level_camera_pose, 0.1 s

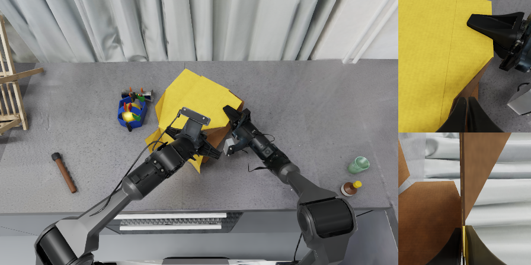R 87 723 465, -60 -1 80, 1 -100 -1, 3. L 7 684 355, 36 69 63, 87 0 -49, 0. Camera 864, 0 88 47, 100 0 0
R522681366440499580501400499003 L502671339536569563587500451000

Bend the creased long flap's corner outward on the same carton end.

R522682367441501581500400502000 L498668341535568564588501452000
